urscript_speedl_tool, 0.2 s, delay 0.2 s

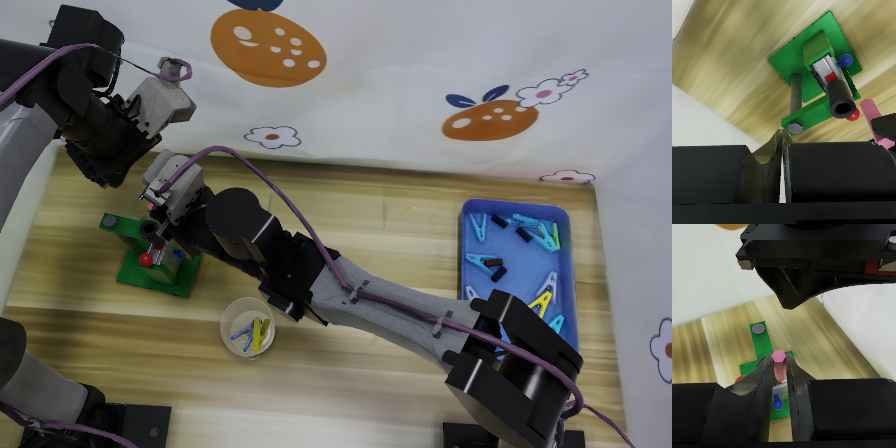R -230 644 279, -87 14 47, 47 0 88, 11. L -291 654 329, 8 98 16, 65 7 -76, 0. Camera 862, 1 93 37, 100 -1 0

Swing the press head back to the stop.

speedl(in_tool([-0.013, -0.014, 0.013, 0.00, 0.00, 0.00]), a=5) # right
rq_move(255) # right
speedl(in_tool([0.016, -0.027, -0.001, -0.07, -0.11, 0.19]), a=5) # left
rq_move(255) # left
